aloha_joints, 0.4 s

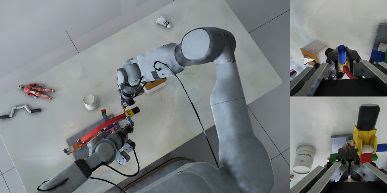R joints 33 72 -114 83 -106 15 29, 419 -33 123, -16 34 -93, -99 -3 16, 0. L joints 16 -47 62 -114 57 1 45, 332 -31 137, 30 -47 -83, -5 86 -51, 14. Camera 143 0 1365, 21 -12 -97, -48 -88 0
[0.286, -0.819, 1.086, -1.998, 0.996, 0.011, 0.783, 0.14, 0.584, 1.262, -1.998, 1.450, -1.854, 0.265, 0.507, 0.00]

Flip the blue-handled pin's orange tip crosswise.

[0.286, -0.819, 1.085, -1.998, 0.996, 0.011, 0.783, 0.00, 0.567, 1.234, -1.978, 1.455, -1.891, 0.274, 0.512, 0.00]
